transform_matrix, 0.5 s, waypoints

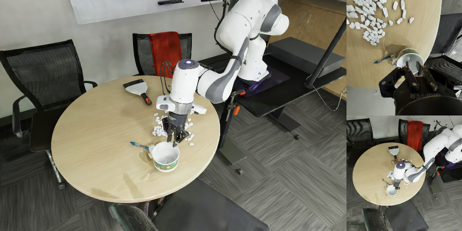R 759 275 132, 21 7 -98, -21 98 2, 31. Camera 1023 710 776, -38 -61 -69, -86 52 1
matrix: -0.956 -0.205 0.211 0.759 -0.195 0.979 0.066 0.275 -0.220 0.022 -0.975 0.132; gripper: 0.031

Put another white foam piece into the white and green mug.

matrix: -0.992 0.099 0.074 0.676 0.101 0.995 0.025 0.262 -0.071 0.032 -0.997 0.107
